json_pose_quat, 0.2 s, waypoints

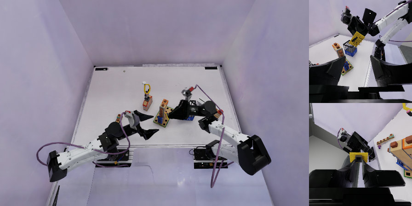R 153 -44 267, 4 99 13, 56 8 -82, 21. L 116 43 249, 35 -93 13, -93 -35 8, 81. Camera -178 27 953, 51 1 -86, 0 -100 -2
{"right": {"position": [0.153, -0.044, 0.267], "rotation": [0.713, -0.636, -0.180, -0.233], "gripper": 0.021}, "left": {"position": [0.116, 0.043, 0.249], "rotation": [0.451, 0.557, -0.351, 0.603], "gripper": 0.081}}

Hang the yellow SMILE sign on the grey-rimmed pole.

{"right": {"gripper": 0.000}, "left": {"position": [0.120, 0.034, 0.259], "rotation": [0.528, 0.589, -0.269, 0.550], "gripper": 0.082}}
